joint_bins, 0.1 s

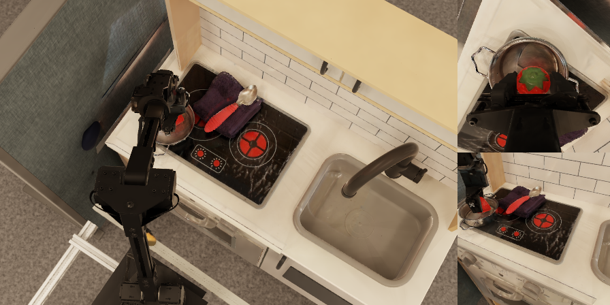R joints 30 18 18 1 51 84, 287 177 45, 2 1 -100, 82 58 2, 40. Camera 6 -139 1136, 25 16 -96, 55 -84 0

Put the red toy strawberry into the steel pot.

128 128 128 128 128 128 0
